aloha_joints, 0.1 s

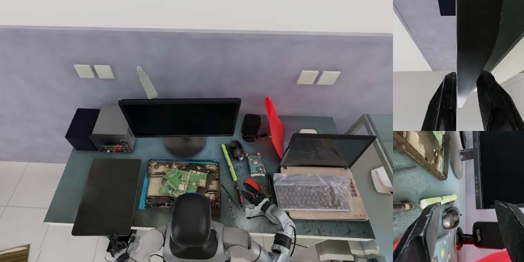R joints 15 -46 -27 -1 -16 -63 29, 232 -203 110, 70 68 -19, 27 0 96, 50. L joints 76 37 0 -28 30 19 62, 38 353 51, 79 62 -3, -3 -1 -100, 15. Camera -140 -21 1087, 56 3 -83, 5 -100 -1
[1.324, 0.643, 0.004, -0.484, 0.519, 0.332, 1.079, 0.19, 0.265, -0.805, -0.465, -0.019, -0.282, -1.096, 0.510, 0.61]

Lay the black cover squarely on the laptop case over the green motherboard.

[1.449, 0.765, 0.098, -0.356, 0.510, 0.050, 1.205, 0.00, 0.265, -0.805, -0.465, -0.019, -0.282, -1.096, 0.510, 0.61]
